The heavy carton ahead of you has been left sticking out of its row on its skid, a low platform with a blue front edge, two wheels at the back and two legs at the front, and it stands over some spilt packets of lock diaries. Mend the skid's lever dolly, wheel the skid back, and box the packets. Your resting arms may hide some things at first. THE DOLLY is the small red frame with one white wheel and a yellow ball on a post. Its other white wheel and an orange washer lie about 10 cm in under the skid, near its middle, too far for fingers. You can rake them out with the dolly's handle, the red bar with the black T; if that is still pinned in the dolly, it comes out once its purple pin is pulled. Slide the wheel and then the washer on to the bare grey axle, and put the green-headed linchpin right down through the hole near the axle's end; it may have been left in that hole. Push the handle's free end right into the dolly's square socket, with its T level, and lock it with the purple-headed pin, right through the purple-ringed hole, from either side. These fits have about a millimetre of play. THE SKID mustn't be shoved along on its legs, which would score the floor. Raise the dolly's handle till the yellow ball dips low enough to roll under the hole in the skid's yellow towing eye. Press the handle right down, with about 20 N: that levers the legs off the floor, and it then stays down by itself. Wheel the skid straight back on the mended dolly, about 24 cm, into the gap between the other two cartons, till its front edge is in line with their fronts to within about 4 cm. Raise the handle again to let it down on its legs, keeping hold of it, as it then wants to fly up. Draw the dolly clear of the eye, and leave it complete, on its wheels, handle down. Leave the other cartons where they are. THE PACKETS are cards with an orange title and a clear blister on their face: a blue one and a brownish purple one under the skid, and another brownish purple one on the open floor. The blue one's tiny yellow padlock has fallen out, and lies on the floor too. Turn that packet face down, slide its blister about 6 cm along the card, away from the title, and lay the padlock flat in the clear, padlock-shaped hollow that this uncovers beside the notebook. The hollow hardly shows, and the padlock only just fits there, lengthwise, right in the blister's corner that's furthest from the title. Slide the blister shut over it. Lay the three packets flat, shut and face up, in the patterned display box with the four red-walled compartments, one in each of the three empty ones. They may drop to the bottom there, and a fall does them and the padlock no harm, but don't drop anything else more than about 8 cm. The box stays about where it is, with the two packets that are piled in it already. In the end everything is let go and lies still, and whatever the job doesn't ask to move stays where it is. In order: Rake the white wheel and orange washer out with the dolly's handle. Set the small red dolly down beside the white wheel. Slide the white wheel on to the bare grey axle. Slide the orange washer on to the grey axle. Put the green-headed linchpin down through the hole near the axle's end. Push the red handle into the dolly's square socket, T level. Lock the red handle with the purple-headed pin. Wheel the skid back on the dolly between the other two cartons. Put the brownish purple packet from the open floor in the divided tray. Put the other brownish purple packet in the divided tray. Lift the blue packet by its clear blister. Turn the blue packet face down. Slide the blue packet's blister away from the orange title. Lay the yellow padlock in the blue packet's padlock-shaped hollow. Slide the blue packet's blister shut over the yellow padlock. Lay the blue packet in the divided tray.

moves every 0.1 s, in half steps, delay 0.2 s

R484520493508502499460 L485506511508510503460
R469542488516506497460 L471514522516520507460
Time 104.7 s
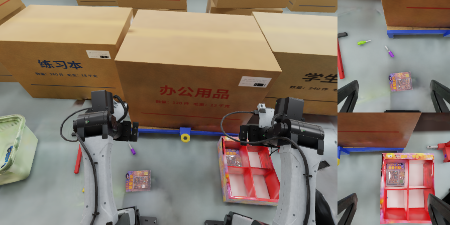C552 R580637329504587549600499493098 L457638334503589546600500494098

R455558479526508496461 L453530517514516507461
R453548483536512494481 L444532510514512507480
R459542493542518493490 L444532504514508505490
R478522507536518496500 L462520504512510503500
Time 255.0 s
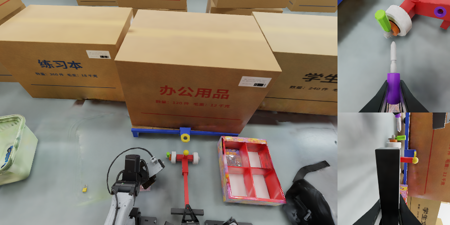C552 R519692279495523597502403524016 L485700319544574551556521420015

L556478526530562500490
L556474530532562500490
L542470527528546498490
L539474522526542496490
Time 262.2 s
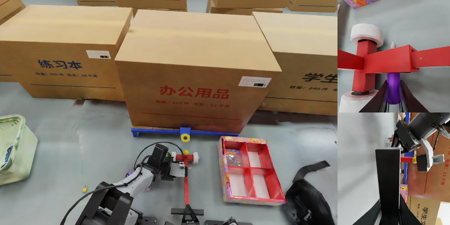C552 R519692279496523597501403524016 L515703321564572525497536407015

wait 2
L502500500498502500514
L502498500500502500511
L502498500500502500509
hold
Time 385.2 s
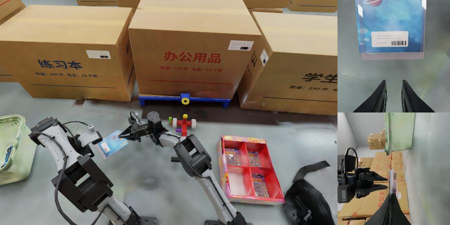C552 R439680354404499471500600499002 L416674328526595518562498421023

R500500498539500512499 L503494518502484500540
R500500498578500523499 L508490538504468498540
R500500498608500533499 L514484559506454498540
R498500498625502538499 L519476577510446497532
R498500500633502540499 L522470587514442497522
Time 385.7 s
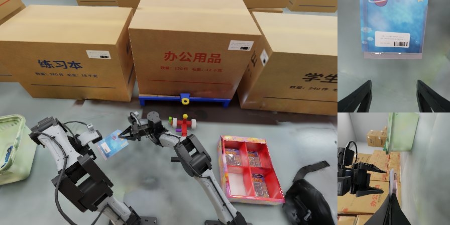C552 R439680354404499471492597524002 L417674330524595519569497428072

R500500500637502541499 L520466589516438497506
R500500498639500541499 L516464589516436497500
R500500498639500541499 L516464591518436497500
R500500498633500540499 L514466587518440497500
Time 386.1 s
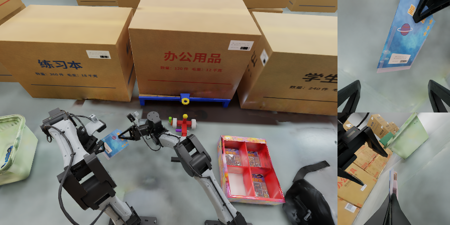C552 R439680354405499470477567571002 L421671340520595526583498445093

R500498498618500535499 L509468578516444499500
R500498500600502530499 L502470566514450501500
R498498498567500520499 L495474548512464503500
R500498498555500517499 L495478540510470503500
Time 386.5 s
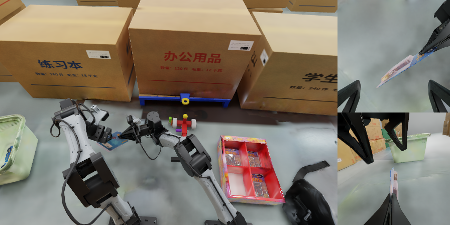C552 R439679353405499470470508595002 L425669351515593533594496467093

R500498498549500515499 L496480538510476503500
R500498498545500513499 L499482540510478505500
R500496498541500511499 L501484540510482505500
R500496498539500512499 L498486538510482505500
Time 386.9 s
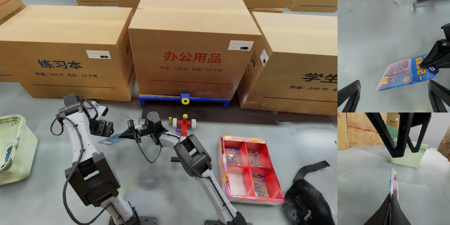C552 R439679353405500470470477593002 L425667355511592536598496480093

R500498498535500510499 L496484538510482505500
R500498498535500510499 L494484538510484505500
R500498498524500506499 L494486534510488505500
R500496498553500515499 L494492528508494505500
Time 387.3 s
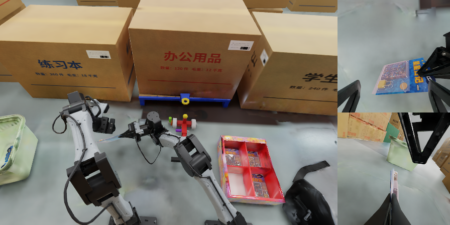C552 R439679353405500469473456586002 L427665358508592538599497488093

R500498498582500525499 L493498522506498506500
R500498498608502533499 L495498522506500506500
R500496498623502536499 L495498522506500504500
R500498498631502540499 L495498522506500504500
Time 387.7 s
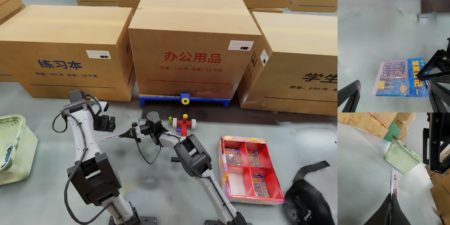C552 R439679353405500469477434571002 L427665359507592539599497490093

R500498498635500539499 L495498518506498504500
R500498498598500528499 L495502514
R500498498559500516499 L497506508
R500498498529500508499 L498508502
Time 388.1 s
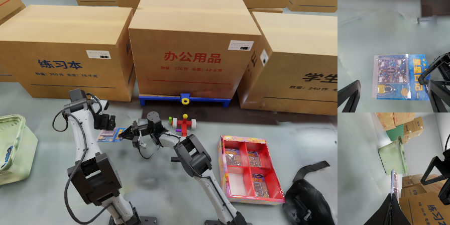C552 R439680352405500469494402519002 L426663361505591542599499489093

R500496498512500503499 L500508500
L502508498
L502506496
L502506496
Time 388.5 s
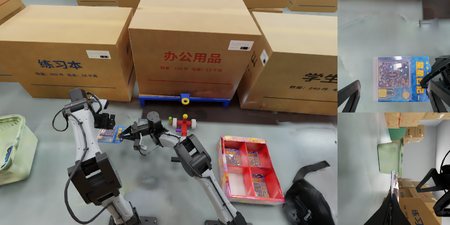C552 R439680352405501470499400500002 L426664362504590543600500490093

L502504496
L502504496
L502504496
L502504496
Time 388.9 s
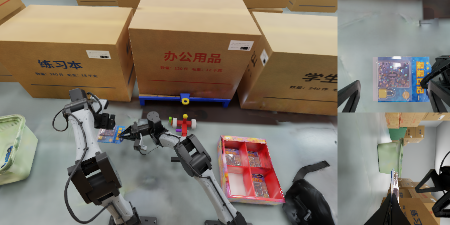C552 R439680352405501470499400499002 L426664362504590543600500490093

R500496498 L502504496
R500494500 L502502496
hold
hold
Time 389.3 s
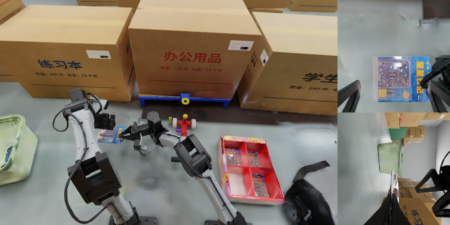C552 R440680352405501470499400500002 L426664361504590542600500490093

hold
hold
L493512508504500504500
L481526519510500507500
L483544517508500505500
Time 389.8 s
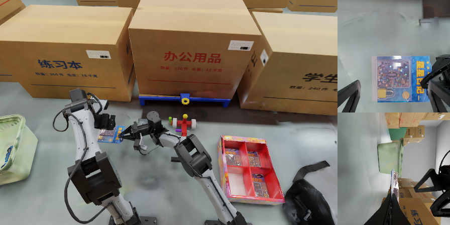C552 R440680352405501470499400500002 L426665361505591542600499490093

L485548513508500505500
L491546509506500506500
L492540506506500504500
L491520509508500505500
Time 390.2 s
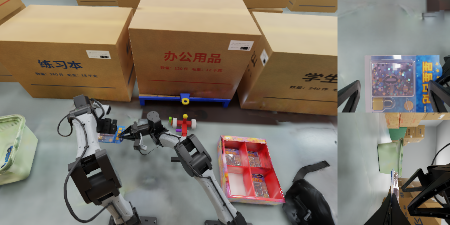C552 R440680352405501470499400500002 L426675361506591540600498490093

L491500511508500505500
R500494500 L492494506506500504500
R500492500506500504499 L492492503504500504460
R500492500506500504499 L494492502504500504460
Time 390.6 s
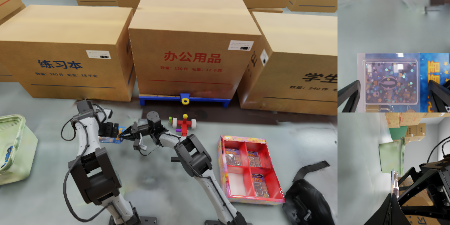C552 R439681352405502470497400503002 L427680361506591540600498490093

R500492498506500504499 L494492502504500504460
R500494500506500504499 L494492500502500504460
R500494500506500504499 L494492500502500504460
R500494500506500504499 L494492500502500504460
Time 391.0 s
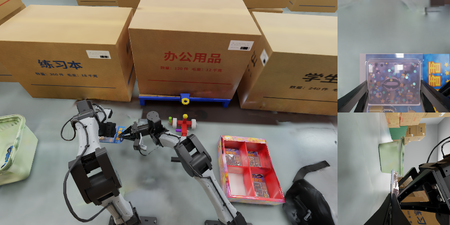C552 R439681352405502470497400503002 L426680361506591540600498490068

R500494500 L498492502
R500494500 L504492504504498504490
R500494500 L510494501
R500496498 L514494499
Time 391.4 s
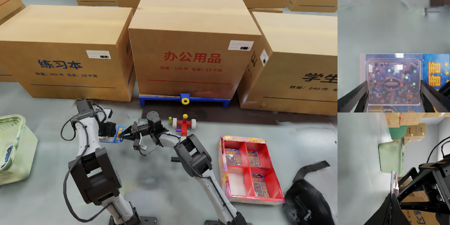C552 R439680352404501471498400502002 L426680361506591541599498490067

L520498499
L524502498
L526504494
R494502496 L522506493496500498490
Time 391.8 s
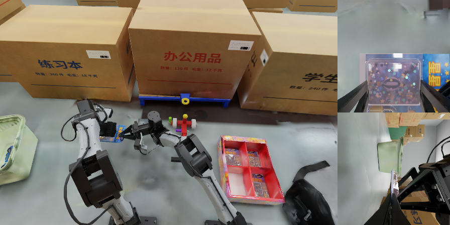C552 R441679353405501470500400499002 L427678361504590544600501491067

R494502496 L520506493494502498490
R492502497 L518506493494502496490
R492502497 L518506493494502496490
R494502496 L512506493494502496490
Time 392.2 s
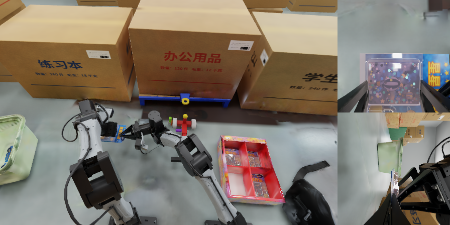C552 R441680353405501470500400498002 L428678361503590544600501491067

R494502496 L506506494494500496490
R494502496 L504506494494500496490
R494502498 L504506494494500496490
R496502498 L504506496
L504504496
L504504498
L504504500
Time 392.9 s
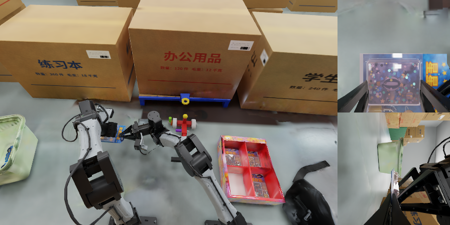C552 R440680352405501470499400499002 L428678361503590543600501491067

L504504500
R502500504 L504502502
R502500504 L504502502
R502500504
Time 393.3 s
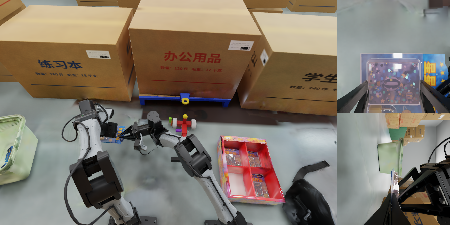C552 R440680352405501470499400500002 L428679360503591542600500491067

R502498504
R502498504
R504498504
R504498504
R502498504500500500529
R504498504500500500529
R504500502500500500520
